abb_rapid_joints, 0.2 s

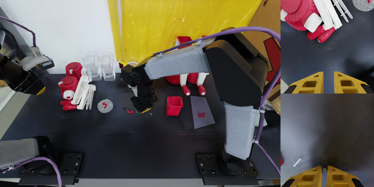R joints 52 117 80 -53 0 24, 226 -19 12, -2 -1 -100, 47 -88 0, 3. L joints 20 69 68 -81 12 54, 201 346 188, 20 -15 -97, -58 -82 1, 8. Camera -88 1 526, 63 -1 -78, 0 -100 1
T_ROB_R: MoveAbsJ [51.8,117.4,79.9,-53.3,-0.5,23.8], vmax, fine, tool0;
T_ROB_R: g_MoveTo 2.8;
T_ROB_L: MoveAbsJ [20.1,68.6,67.6,-81.1,12.1,54.5], vmax, fine, tool0;
T_ROB_L: g_MoveTo 8.4;

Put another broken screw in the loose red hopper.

T_ROB_R: g_MoveTo 0.0;
T_ROB_L: g_MoveTo 7.8;
